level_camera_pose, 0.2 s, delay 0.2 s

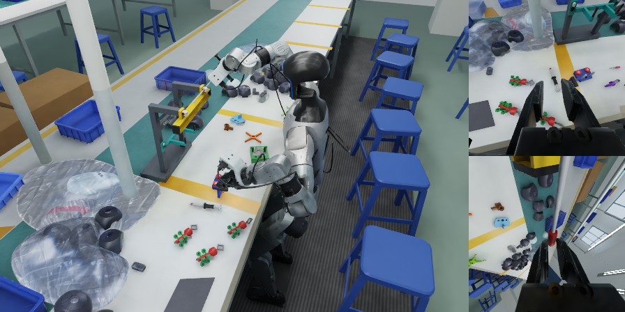R -72 566 1227, -45 65 61, -70 -68 21, 11. L -43 703 741, -70 59 40, 50 0 87, 24. Camera 893, 0 63 78, 100 0 0
R482642557455565561430432521011 L489676435430559540550500587024

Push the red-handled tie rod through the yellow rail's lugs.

R480642550456566561431432523000
